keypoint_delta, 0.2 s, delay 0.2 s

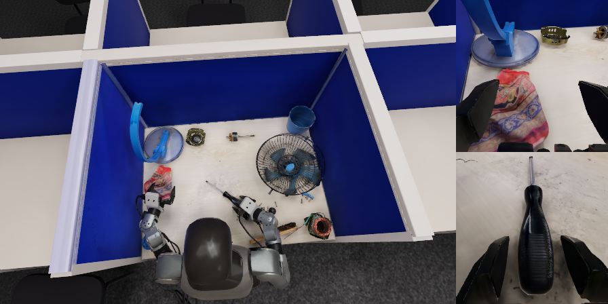R 40 1085 170, -69 52 50, 59 1 81, 52. L -269 1005 223, 18 29 94, 98 -3 -18, 82. Camera 1101, 0 94 35, 100 0 0

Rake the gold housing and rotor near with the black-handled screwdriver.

R498512501502500503496500496
